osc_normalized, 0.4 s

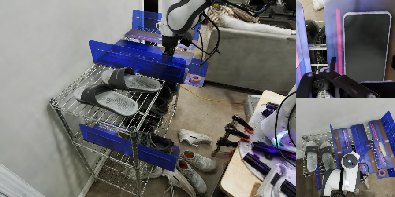R 552 -9 170, -2 1 -100, -22 97 1, 87. Camera 232 658 641, 40 -60 -69, -83 -55 0

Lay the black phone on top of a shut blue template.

[0.005, 0.006, -0.079, 0.004, 0.001, 0.003, -1.00]
